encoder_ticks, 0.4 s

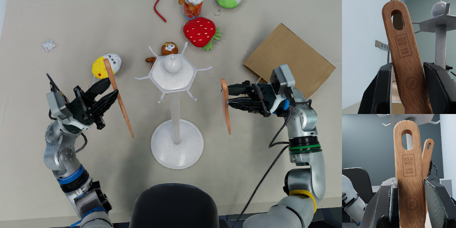R joints -51 -48 12 20 79 23 86, 280 -118 290, -8 89 45, 99 12 -6, 26. L joints -35 26 36 -12 -49 39 -59, 309 116 309, 32 -77 56, -94 -34 6, 28. Camera -5 12 869, 40 -2 -91, -8 -100 -2
1465,1497,2179,2277,2945,2312,3032,26,1645,2341,2462,1910,1494,2488,1378,28

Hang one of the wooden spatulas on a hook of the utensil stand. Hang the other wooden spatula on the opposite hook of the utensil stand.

1399,1555,2157,2306,3012,2338,2966,0,1567,2343,2411,1971,1484,2420,1236,0
